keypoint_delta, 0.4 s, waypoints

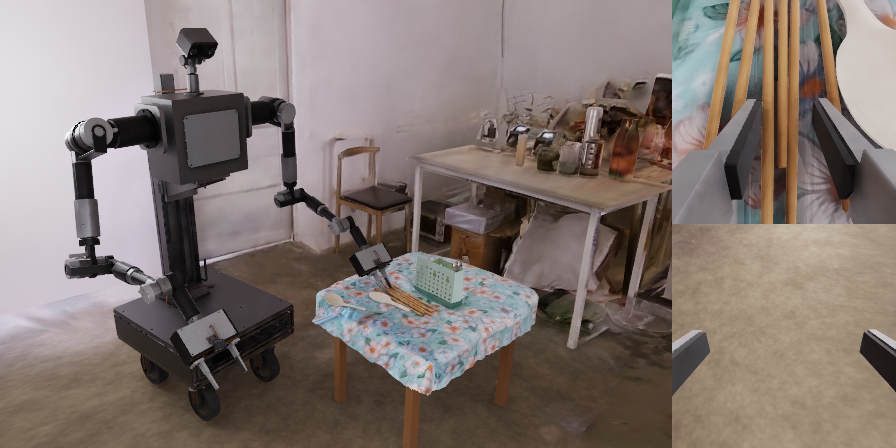R -272 821 1119, 57 67 -48, -65 0 -76, 82. L 194 907 1787, 47 71 -52, -77 5 -63, 25. Base. Camera 945, 0 34 94, 100 0 0

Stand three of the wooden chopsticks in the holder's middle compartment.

R500500500500500500500500500 L498503502505500502497500496 B500500500
